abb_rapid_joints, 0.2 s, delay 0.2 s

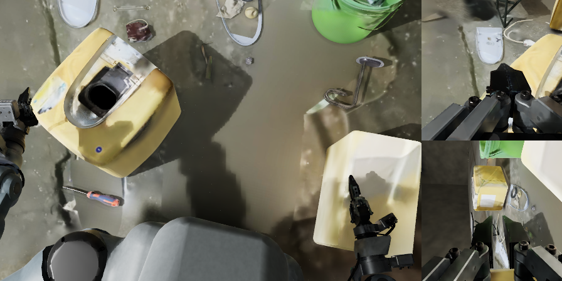R joints -138 36 48 117 125 2 -34, 310 -322 368, 92 34 -20, -15 -19 -97, 12. L joints 149 -45 -85 -122 -72 -2 -7, 337 568 433, 88 24 -42, 26 -97 0, 0. Camera 104 17 1443, 20 5 -98, 23 -97 0
T_ROB_R: MoveAbsJ [-138.4,35.7,48.1,117.2,124.6,2.3,-34.2], vmax, fine, tool0;
T_ROB_R: g_MoveTo 11.8;
T_ROB_L: MoveAbsJ [149.1,-44.6,-85.0,-121.5,-72.2,-2.4,-7.5], vmax, fine, tool0;
T_ROB_L: g_MoveTo 0.0;

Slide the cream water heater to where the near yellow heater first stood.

T_ROB_R: MoveAbsJ [-143.8,37.1,54.8,110.9,125.8,-5.5,-40.5], vmax, fine, tool0;
T_ROB_R: g_MoveTo 11.0;
